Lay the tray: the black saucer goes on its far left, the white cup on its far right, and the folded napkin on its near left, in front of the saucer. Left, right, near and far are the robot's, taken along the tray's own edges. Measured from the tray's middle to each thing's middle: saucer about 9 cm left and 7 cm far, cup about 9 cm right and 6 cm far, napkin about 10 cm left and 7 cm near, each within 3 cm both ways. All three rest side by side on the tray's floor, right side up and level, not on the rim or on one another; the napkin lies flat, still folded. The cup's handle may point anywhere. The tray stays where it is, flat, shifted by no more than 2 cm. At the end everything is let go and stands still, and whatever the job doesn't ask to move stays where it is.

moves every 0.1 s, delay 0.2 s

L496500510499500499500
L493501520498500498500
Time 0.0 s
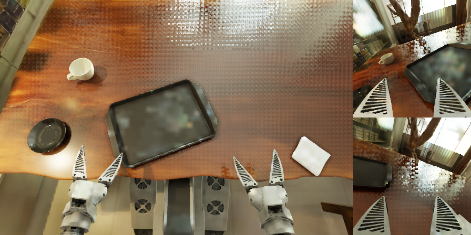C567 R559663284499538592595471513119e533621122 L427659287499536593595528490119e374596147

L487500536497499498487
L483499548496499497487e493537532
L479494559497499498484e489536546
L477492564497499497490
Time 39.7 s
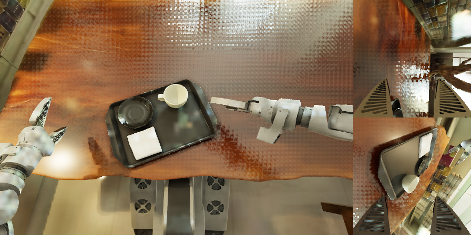C567 R529650330424548543440422481119e611620218 L384649318493548587496412548119e372612160

hold
hold
hold
hold
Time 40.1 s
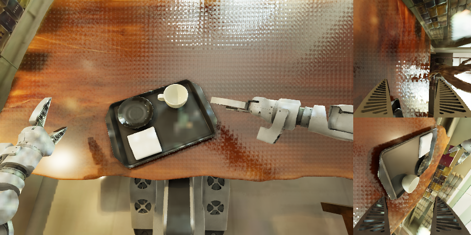C567 R529650330424549543440422481119e611620218 L384649318493548587496412548119e372612160

hold
hold
hold
hold
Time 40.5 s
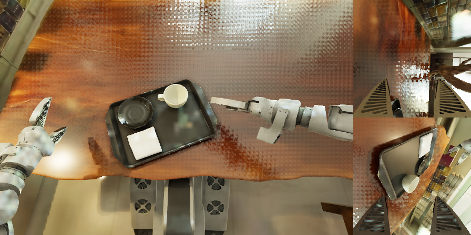C567 R529650330424549543440422481119e611620218 L384649318493548587496412548119e372612160

done
